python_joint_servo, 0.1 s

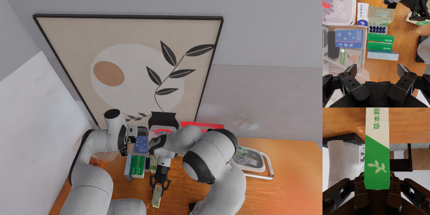R joints 32 13 2 -147 46 98 -29, 110 53 143, -89 27 -36, -29 -96 0, 39. L joints 0 -40 -1 -154 -1 113 44, 330 224 316, -1 -1 -100, -100 -1 1, 85. Camera -76 32 1139, 65 -3 -76, -6 -100 -1
right.servo_j([0.564, 0.223, 0.029, -2.566, 0.810, 1.716, -0.510])
right.gripper.move(0.039)
left.servo_j([0.006, -0.698, -0.016, -2.687, -0.016, 1.976, 0.770])
left.gripper.move(0.085)

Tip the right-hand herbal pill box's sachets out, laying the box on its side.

right.servo_j([0.566, 0.245, 0.030, -2.564, 0.812, 1.736, -0.523])
